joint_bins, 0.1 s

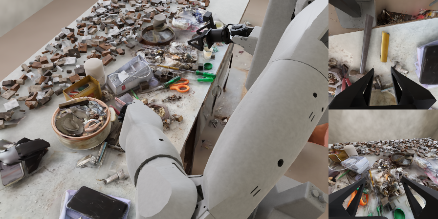R joints 30 -4 -4 125 -5 -27 1, 452 -260 194, 93 -1 -36, -1 -100 1, 89. L joints 36 74 -74 -113 -54 -41 53, 374 332 90, -3 -2 -100, 3 100 -2, 43. Camera 52 754 904, 32 -59 -74, -88 -48 0

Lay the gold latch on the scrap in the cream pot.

128 128 128 128 128 128 128 253 125 130 127 124 116 129 122 123
